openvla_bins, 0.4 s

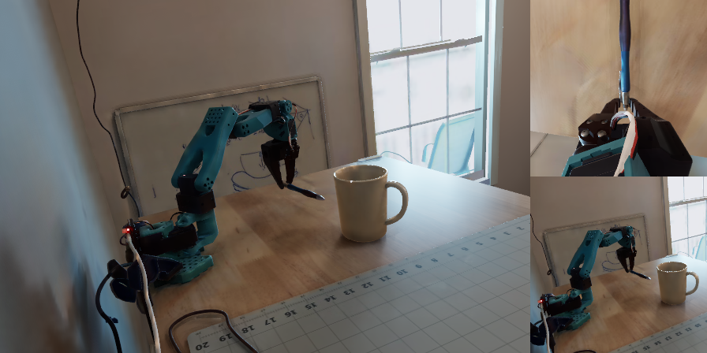R 47 8 768, 17 93 34, -85 31 -42, 11. Camera 274, -14 -95 -29

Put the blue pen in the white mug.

127 124 127 130 128 127 0
